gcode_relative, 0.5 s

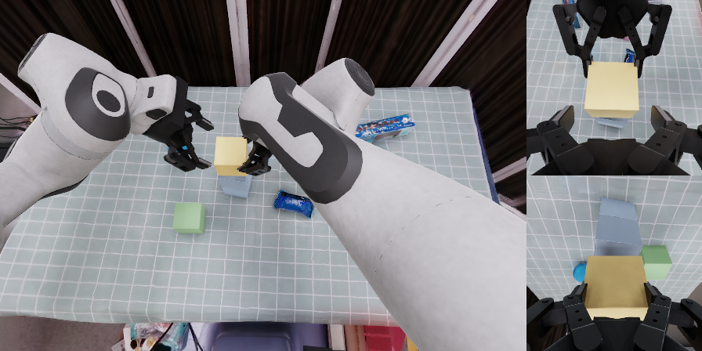R 524 51 219, -6 57 -82, -100 -9 1, 58. L 517 126 262, 5 -58 -82, -100 -9 1, 85. Camera 236 -17 842, 36 3 -93, 9 -100 1

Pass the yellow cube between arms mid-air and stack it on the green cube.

T1 G91 G1 X0.0 Y0.0 Z0.0 A0.0 B0.0 C0.0 S17.7
T2 G91 G1 X1.5 Y-22.0 Z-30.7 A0.1 B-0.1 C-0.1 S85.0
